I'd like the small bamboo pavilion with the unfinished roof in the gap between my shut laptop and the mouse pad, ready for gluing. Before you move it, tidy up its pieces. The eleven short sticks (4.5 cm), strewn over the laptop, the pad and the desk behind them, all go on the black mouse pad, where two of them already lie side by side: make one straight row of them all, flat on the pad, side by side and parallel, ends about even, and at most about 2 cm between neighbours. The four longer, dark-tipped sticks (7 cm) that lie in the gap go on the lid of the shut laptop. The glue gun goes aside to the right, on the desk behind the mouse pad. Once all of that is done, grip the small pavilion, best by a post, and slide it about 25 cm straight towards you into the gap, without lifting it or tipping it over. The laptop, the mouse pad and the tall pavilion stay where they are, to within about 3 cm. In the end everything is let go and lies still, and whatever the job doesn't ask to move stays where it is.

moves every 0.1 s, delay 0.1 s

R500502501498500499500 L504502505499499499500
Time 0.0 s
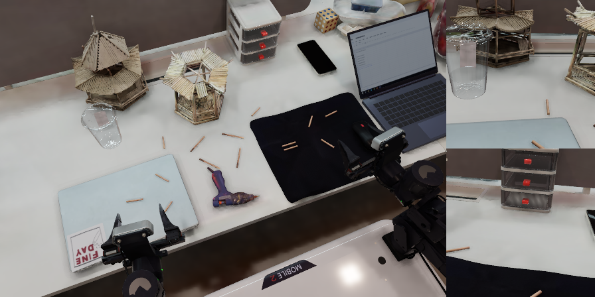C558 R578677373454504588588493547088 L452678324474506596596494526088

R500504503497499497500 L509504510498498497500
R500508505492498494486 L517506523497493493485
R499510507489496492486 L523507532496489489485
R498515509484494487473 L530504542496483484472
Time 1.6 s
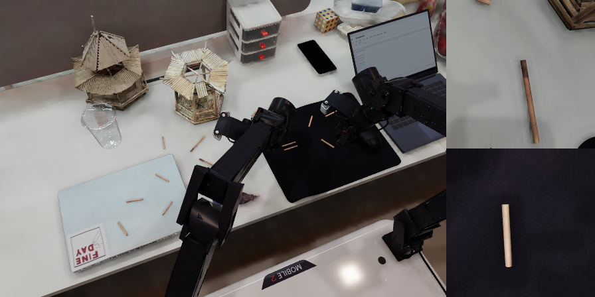C558 R579703389484597517566498575023 L510704390466582545530464588023

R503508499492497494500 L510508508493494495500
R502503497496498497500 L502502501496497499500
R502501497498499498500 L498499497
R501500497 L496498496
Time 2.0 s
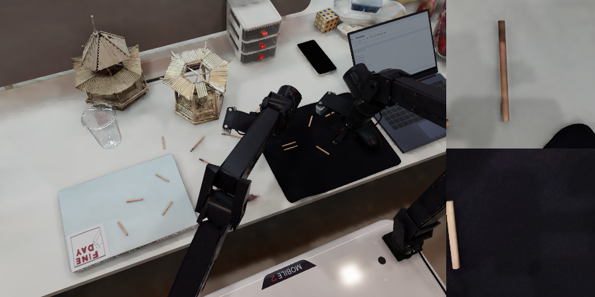C558 R579705389488599511564499577023 L514706393468586540524467591023

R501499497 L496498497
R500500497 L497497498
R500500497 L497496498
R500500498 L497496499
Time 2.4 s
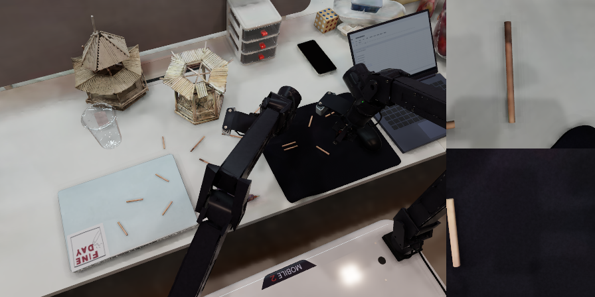C558 R579705389489599510564499577023 L513706393468586539524468592023

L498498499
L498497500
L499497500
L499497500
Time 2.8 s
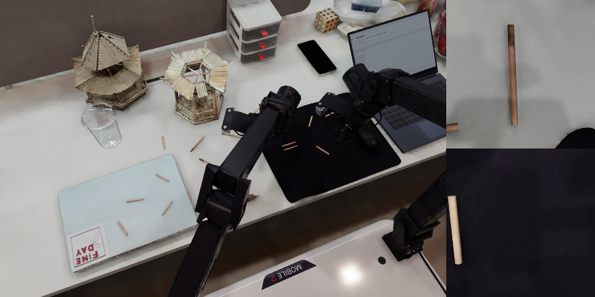C558 R579705389489599510564499577023 L513707392467586538524469592023

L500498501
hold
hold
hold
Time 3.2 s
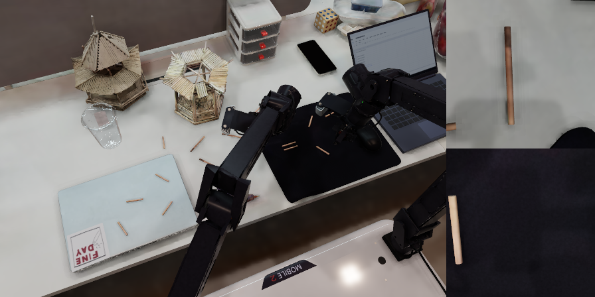C558 R579705389489599510564499577023 L513706392467586539523468592023

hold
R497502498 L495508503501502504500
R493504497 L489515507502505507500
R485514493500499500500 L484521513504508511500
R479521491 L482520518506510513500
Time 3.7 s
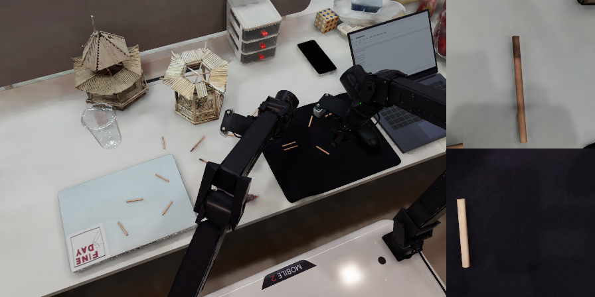C558 R577707387489599510562499578023 L509712393462583540530470590023

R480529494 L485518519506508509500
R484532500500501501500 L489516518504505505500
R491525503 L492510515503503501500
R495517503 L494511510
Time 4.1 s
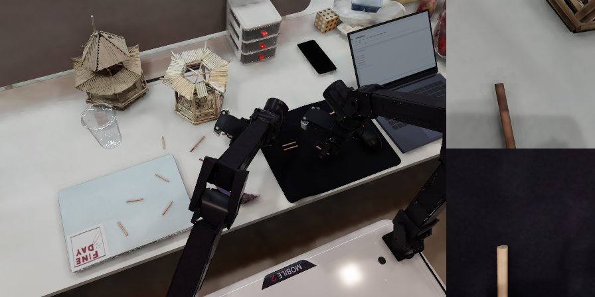C558 R571717385490599508561500579023 L504717399459578547539468586023

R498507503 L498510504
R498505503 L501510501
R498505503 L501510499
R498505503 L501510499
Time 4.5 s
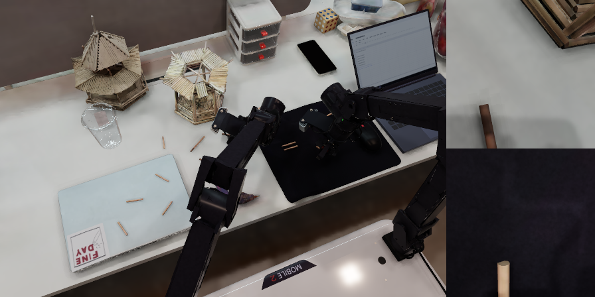C558 R571718385490599508561500579023 L503717401459576549539466585023

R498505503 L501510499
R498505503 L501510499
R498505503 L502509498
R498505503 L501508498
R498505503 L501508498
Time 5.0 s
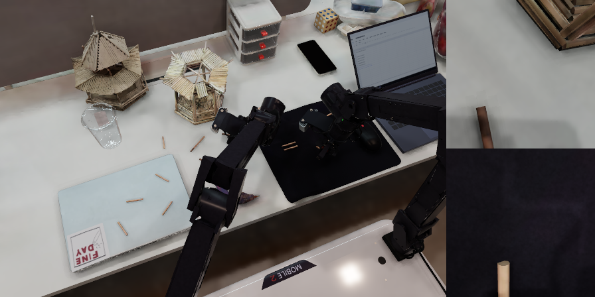C558 R571718385490599508561500579023 L503717401458576550540466585023

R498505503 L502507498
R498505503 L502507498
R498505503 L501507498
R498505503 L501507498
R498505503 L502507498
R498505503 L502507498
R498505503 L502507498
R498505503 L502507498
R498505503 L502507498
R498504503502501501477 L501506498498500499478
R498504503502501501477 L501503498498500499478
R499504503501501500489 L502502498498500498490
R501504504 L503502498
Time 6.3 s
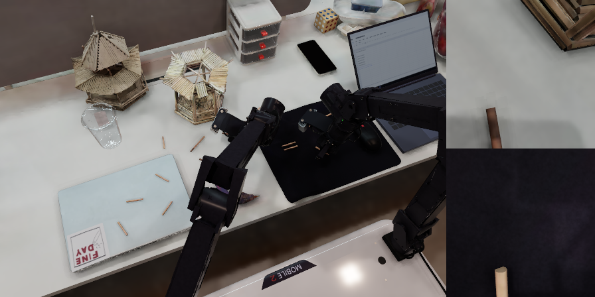C558 R570718385488599508561501579003 L502718401457576549540467586003

R501502503 L504495496
R501499503 L506488494
R501492503502500500498 L496475483498506499499
R500486503501498500498 L484461474499512500499
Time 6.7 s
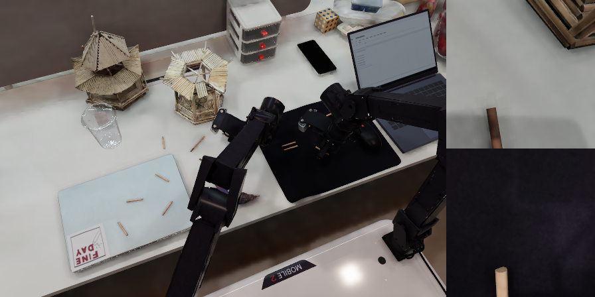C558 R570718385489599508561500579003 L502717397459579546541470586003

R493482504501490500498 L463458472502519501499
R487482505500483500498 L446463475505522502499
R480486506499476501498 L437476475504525503499
R478490507499472500498 L439481476504528503499
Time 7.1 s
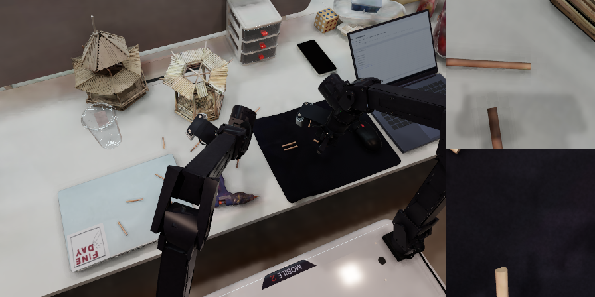C558 R567711388488599508550499587003 L486709385471581551558472577003

R476493507499469500498 L440484477504530503499
R475494507499467501498 L439485477504531503499
R475496507498467501498 L439486476504532504499
R475497507498468500498 L440487474504532504499
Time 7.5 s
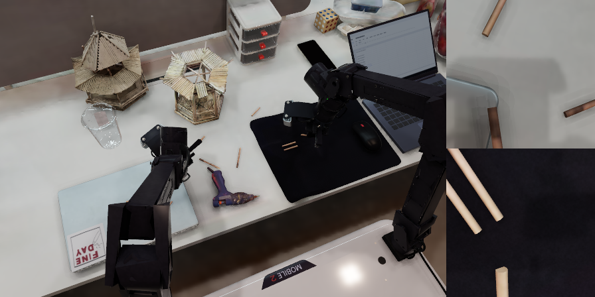C558 R558709392486599503514499599003 L462708372490582557580472553003

R477498506499471500498 L440488473504533505499
R479498505499474501498 L440490471503533505499
R482498505499480501498 L440491469502531505499
R484499504498484501498 L440493469501530504499
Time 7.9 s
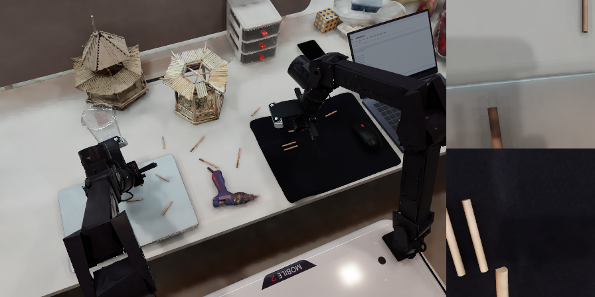C558 R549708396486599498479499598003 L437706361511580559593472522003

R489499501498489500498 L447494470501527504499
R493500499498493500498 L453495472501524503499
R497499498499497501498 L470494481502517502499
R499500498 L482494488502512502499
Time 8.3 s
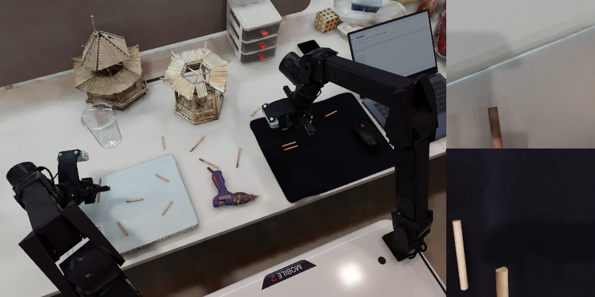C558 R546708398487599495467500594003 L415706350525580554596473495002

R500500498 L495493497502507501499
R499499498 L500493501502504501499
R499498499 L501493502
R499498499 L501493503
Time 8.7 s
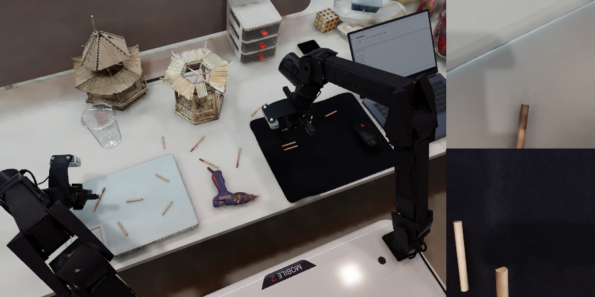C558 R545708397487599495466501594003 L412706347529580552596473488000

L500493503
L500493503
L501494503
L501496502
